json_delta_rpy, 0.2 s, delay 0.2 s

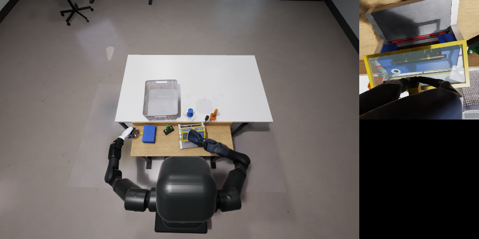R 392 -86 104, 51 -5 -86, 11 99 0, 0, tips -17 103 162, -18 124 173, -22 93 113, -40 97 114, -58 100 109. L 454 358 -33, 2 -69 -73, 100 3 0, 0, tips -11 117 153, -11 146 160, 3 107 105, 22 112 108, 41 115 108. Camera 80 18 1116, 40 -1 -92, 0 -100 1

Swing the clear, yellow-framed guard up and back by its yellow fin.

{"right": {"position": {"x": 28.7, "y": 4.0, "z": 8.0}, "rotation": {"roll": 1.6, "pitch": 6.3, "yaw": -1.3}}}
